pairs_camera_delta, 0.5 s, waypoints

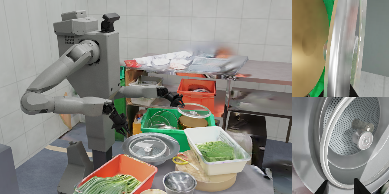R -120 230 1767, 52 80 29, 85 -45 -28, 27. L 282 71 2125, 70 53 -47, 27 -81 -51, 16. Base. Camera 1010, 0 -94 -34

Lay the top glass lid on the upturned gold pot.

R: position x=+0 y=+0 z=+0 rotation rx=+0.1 ry=+0.0 rz=+0.0 grip=+1 | L: position x=+1 y=+11 z=+6 rotation rx=+0.3 ry=-0.3 rz=+0.4 grip=-16 | base forward=+0 left=+0 turn_left=+0.0
